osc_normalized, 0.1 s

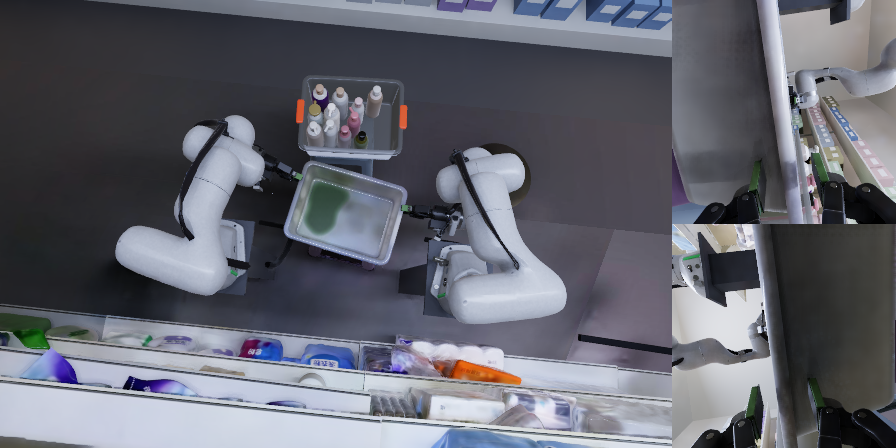R -379 -186 -537, 32 95 -3, 0 -3 -100, 46. L -301 223 -537, -6 -100 -4, 0 -4 100, 46. Camera 20 -3 946, -16 -2 -99, -11 99 0

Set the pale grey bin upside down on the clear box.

[-0.001, -0.006, 0.000, -0.001, 0.000, 0.006, -0.05, -0.002, 0.000, 0.000, 0.000, 0.000, 0.000, -0.07]
